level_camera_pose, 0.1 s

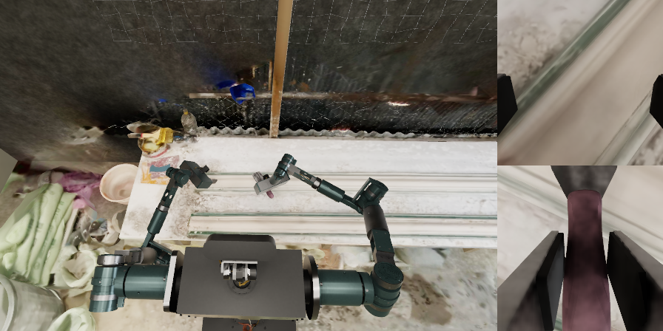R 67 1236 588, -14 96 22, 91 3 42, 25. L -225 1250 671, 43 82 38, 65 1 -76, 80. Camera 1325, -2 86 50, 100 2 0
R517809397486596522591503542025 L444812418543582538565501424080

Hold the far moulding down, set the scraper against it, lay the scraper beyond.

R517811408483596522588505547000 L444812418543582538565501424079
